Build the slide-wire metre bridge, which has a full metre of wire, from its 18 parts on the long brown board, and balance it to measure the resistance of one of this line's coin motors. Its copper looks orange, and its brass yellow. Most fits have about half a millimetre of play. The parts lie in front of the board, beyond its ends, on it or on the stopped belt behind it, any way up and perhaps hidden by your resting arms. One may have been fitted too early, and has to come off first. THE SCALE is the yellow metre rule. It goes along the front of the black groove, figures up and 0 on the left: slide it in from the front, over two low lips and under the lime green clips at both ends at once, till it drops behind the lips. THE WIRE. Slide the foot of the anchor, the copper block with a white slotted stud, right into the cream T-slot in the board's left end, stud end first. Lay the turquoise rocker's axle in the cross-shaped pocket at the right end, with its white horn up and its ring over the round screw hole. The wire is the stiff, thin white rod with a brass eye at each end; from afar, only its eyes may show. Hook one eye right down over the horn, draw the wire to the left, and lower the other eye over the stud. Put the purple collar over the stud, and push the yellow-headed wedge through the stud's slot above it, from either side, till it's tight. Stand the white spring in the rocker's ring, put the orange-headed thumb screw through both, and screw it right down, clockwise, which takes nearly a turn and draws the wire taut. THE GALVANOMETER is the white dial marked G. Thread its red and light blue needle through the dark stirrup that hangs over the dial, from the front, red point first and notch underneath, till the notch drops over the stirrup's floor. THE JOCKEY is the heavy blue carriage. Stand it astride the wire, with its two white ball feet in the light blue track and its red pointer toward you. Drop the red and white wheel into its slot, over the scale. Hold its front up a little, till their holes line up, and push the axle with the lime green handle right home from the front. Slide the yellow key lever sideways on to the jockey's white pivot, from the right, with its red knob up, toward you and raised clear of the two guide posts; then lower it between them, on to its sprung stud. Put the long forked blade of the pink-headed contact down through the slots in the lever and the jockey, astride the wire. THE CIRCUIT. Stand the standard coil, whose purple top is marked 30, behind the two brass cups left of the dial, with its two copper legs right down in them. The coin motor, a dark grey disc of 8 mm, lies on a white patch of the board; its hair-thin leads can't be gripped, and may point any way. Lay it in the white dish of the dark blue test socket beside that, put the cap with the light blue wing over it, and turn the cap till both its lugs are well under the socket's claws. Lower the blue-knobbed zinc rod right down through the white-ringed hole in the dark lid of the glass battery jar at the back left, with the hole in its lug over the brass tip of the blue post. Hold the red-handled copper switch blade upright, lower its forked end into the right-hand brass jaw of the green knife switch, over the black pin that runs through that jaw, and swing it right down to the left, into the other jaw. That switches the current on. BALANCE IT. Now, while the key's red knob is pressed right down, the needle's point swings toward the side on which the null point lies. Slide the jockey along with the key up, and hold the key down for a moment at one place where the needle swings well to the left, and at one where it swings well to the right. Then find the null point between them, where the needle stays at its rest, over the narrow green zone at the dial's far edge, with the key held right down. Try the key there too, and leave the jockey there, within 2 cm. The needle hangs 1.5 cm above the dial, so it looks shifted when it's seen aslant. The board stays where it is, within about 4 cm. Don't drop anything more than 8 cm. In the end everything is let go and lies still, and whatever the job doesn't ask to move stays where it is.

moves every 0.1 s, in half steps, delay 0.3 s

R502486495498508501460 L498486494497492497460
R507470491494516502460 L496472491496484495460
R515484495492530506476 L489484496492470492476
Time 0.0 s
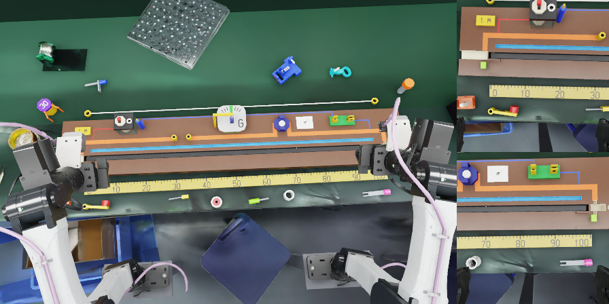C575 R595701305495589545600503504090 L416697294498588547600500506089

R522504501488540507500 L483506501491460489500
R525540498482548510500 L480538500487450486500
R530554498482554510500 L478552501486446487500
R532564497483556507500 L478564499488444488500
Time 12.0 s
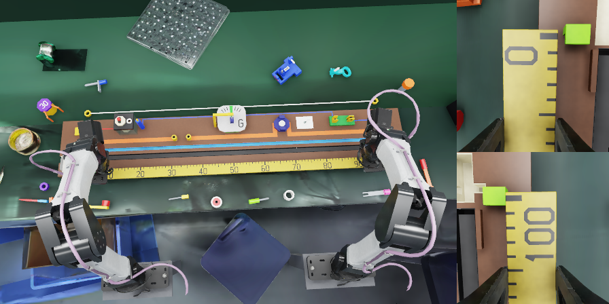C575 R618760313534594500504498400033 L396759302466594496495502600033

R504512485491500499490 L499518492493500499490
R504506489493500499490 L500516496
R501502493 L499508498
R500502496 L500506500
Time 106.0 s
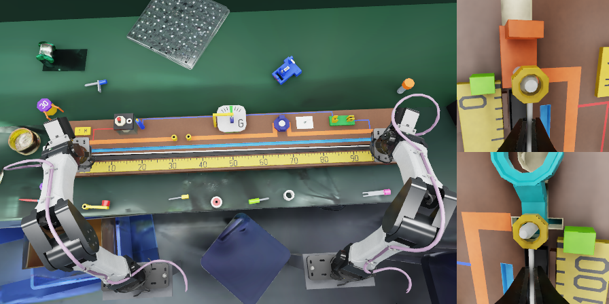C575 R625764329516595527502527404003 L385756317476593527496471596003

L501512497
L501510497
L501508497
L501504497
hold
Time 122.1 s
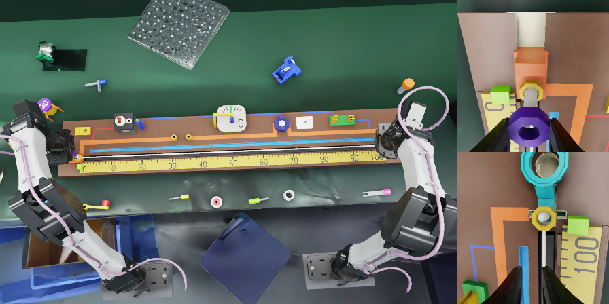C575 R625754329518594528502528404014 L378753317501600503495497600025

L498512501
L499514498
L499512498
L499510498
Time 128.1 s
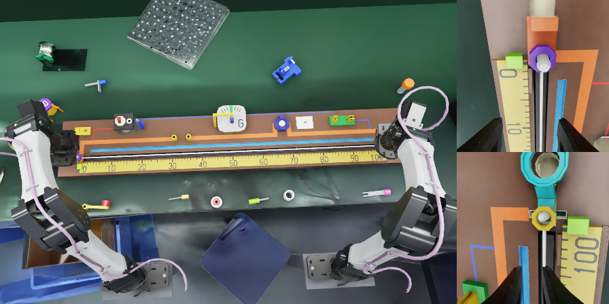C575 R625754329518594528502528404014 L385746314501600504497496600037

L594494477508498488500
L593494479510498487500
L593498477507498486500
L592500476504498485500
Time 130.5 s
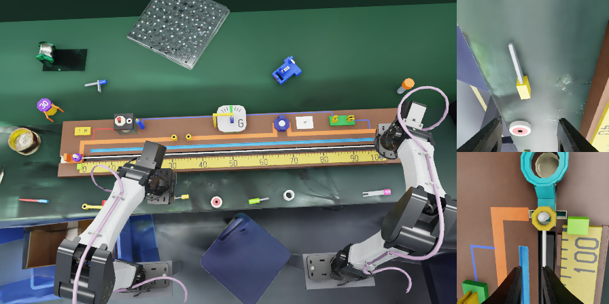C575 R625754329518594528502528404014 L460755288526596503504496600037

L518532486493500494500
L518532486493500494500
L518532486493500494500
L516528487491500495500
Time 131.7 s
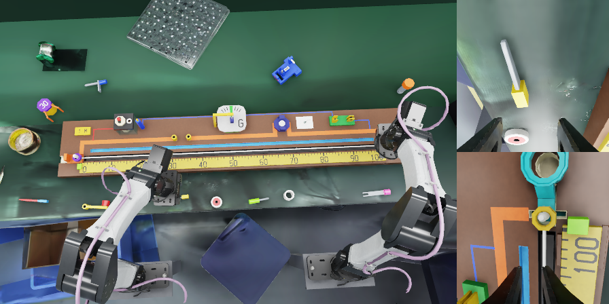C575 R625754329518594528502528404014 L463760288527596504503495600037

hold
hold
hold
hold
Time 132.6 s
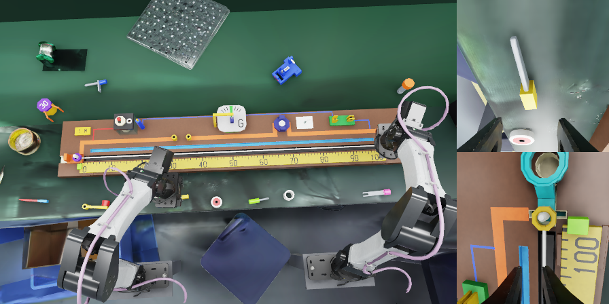C575 R625754329518594528502528404014 L465763286530595501503498600037

L507516517507496497500
L505502515508498499500
L502500510
L500500504
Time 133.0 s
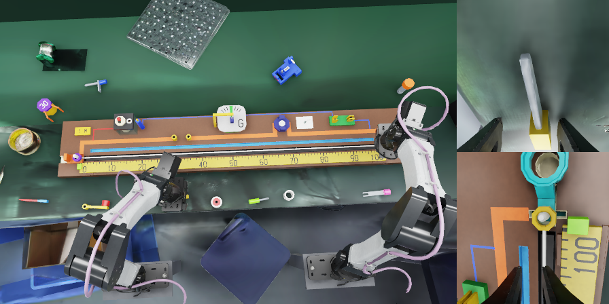C575 R625754329518594528502528404014 L467771284530596499501501600037

hold
hold
hold
hold
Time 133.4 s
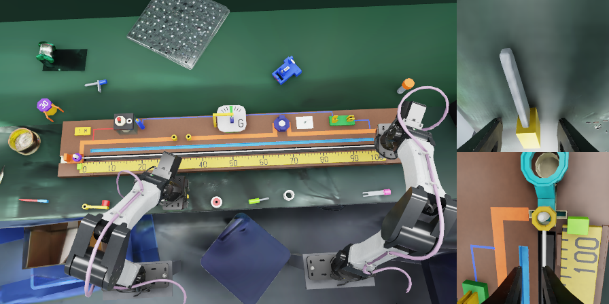C575 R625754329518594528502528404014 L468771286530595501501498600037

L498498501500500500463
L498498501500500500463
L498498501500500500485
L498498501500500500491
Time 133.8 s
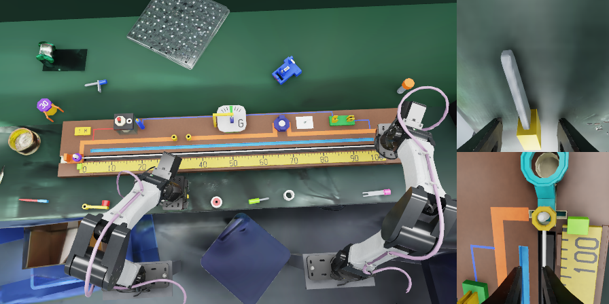C575 R625754329518594528502528404014 L468771286530595501501498600026

L498498501500500500491
L498498501500500500491
L498468501
L499438498
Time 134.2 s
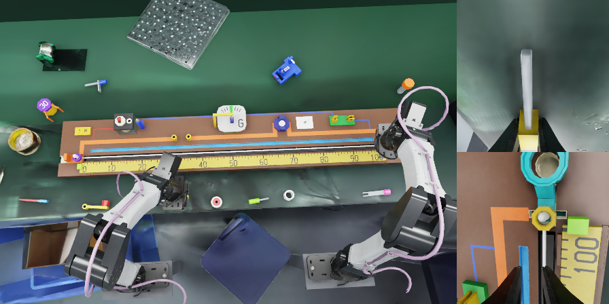C575 R625754329518594528502528404014 L468771286530595501501498600010

L501440502
L503454507
L501482502
L499494498
L502492504
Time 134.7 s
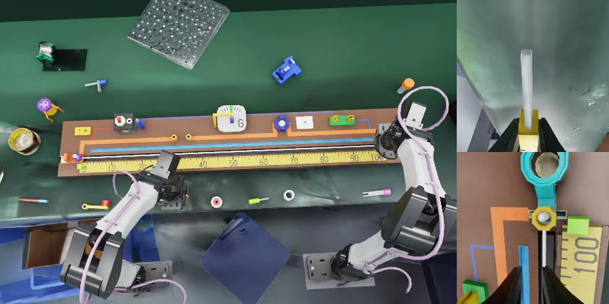C575 R625754329518594528502528404014 L467766285530595501501498600010

L501492506
L501492508
L501494508
L502496506
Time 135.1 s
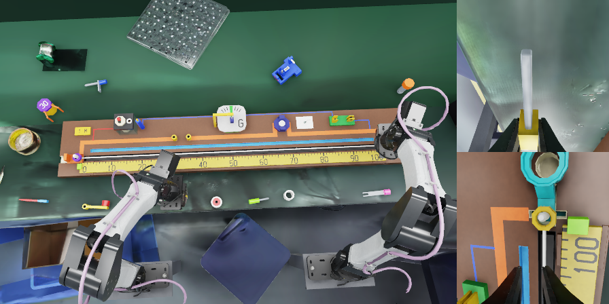C575 R625754329518594528502528404014 L467765285530595500501500600010

L502498504
hold
hold
hold
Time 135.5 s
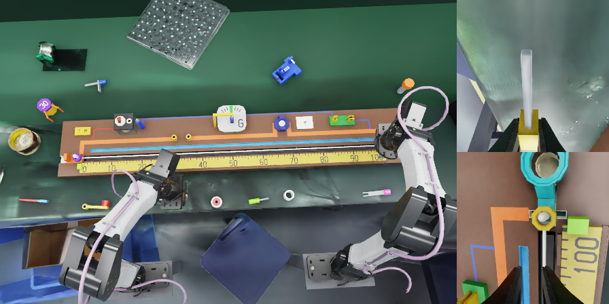C575 R625754329518594528502528404014 L467764285530595501501499600010

hold
L480470498503508503491
L461440495505516507491
L436430499509526511491
L421438499508536514491
L425466489501536517491
L419484483496540517491
L416488486496544517491
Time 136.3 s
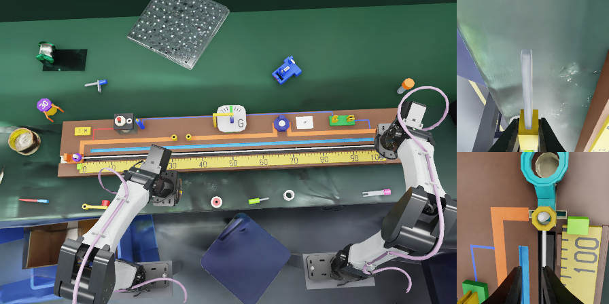C575 R625754329518594528502528404014 L463755288530595505506493600010

L418490492497540514491
L417494494497542512491
L414502493494546511491
L419506494492544512491
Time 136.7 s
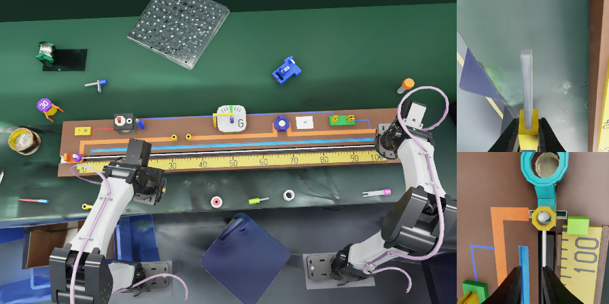C575 R625754329518594528502528404014 L450750289524597502522492597010

L416508497491546510491
L416508497491548508491
L417508499492544506491
L415508495490546507491
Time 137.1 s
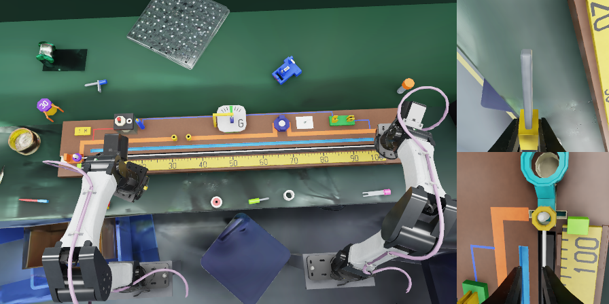C575 R625754329518594528502528404014 L437749290520598500538493592010

L415508495489548505491
L421508495488546503491
L418510496487546501491
L417510494487548499491
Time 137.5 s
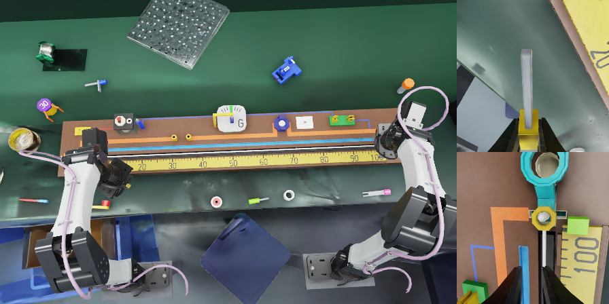C575 R625754329518594528502528404014 L424748292516599495554495584010

L423510494486544497491
L421510493485546496491
L419510494484546494491
L426510495486544493491
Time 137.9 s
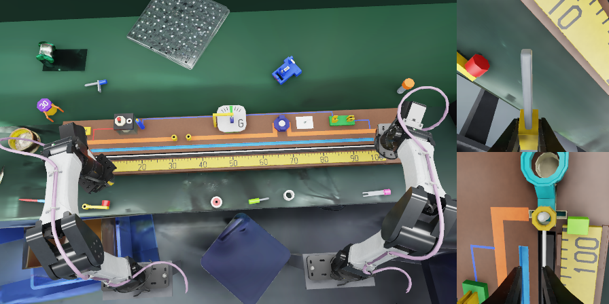C575 R625754329518594528502528404014 L410748294514598490569497573010

L424518496485542491491
L430524495484540489491
L436528497484536489491
L455524491487528490491
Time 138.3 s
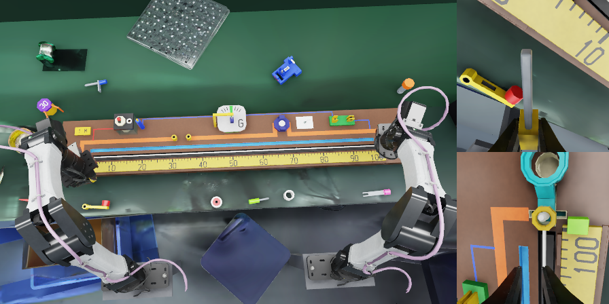C575 R625754329518594528502528404014 L397748296513598485581498559010

L476530491488520492491
L491534493489514494491
L492542497491510495491
L493542499491506495491
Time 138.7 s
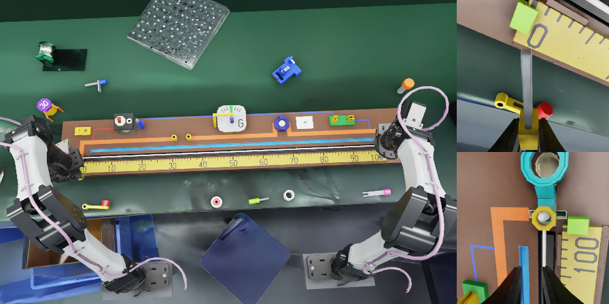C575 R625754329518594528502528404014 L387751298514597481588497548010

L492538501495504498491
L492534501495504498491
L490526507
L489522509
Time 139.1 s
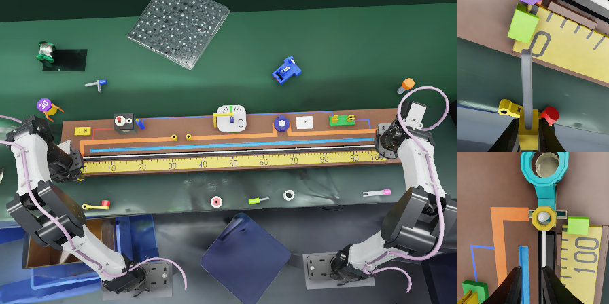C575 R625754329518594528502528404014 L386754298515596477590496543010

L488518514
L492516508
L497516499493502499491
L502518490492502497491
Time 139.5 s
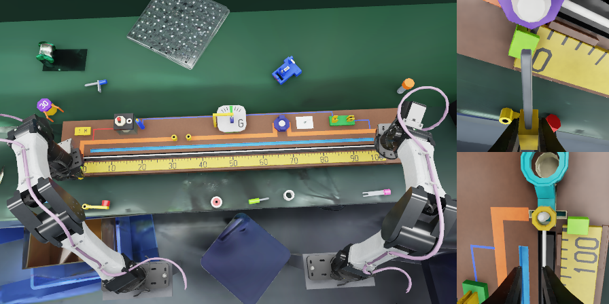C575 R625754329518594528502528404014 L385756300515596478591496542010

L504518489492500497491
L504518489492500497491
L504518489492502497491
L504516489492500497491
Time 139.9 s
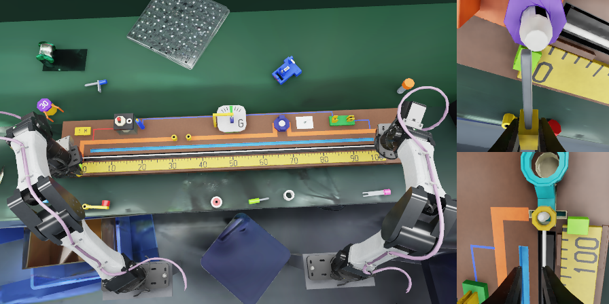C575 R625754329518594528502528404014 L384756302514597479591496542010

L502512490492500497491
L503506492
L502502495
hold
hold
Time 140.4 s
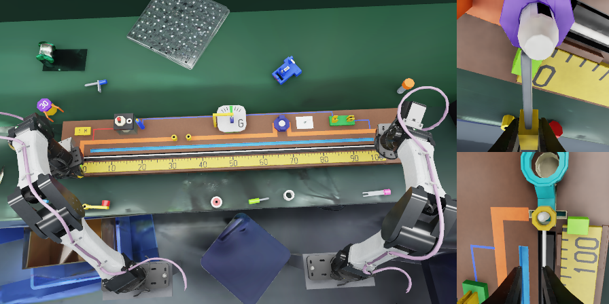C575 R625754329518594528502528404014 L384758301515596476591496542010

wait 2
L498498505
L498498510
L497498512
L496498515501500502491
L498498510
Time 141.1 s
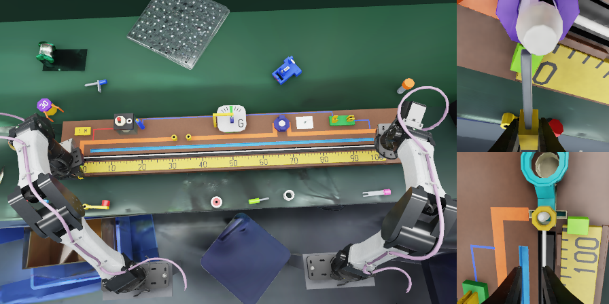C575 R625754329518594528502528404014 L384758300516595474591496542010

L499500507
L500500504
L500500504
L501500506
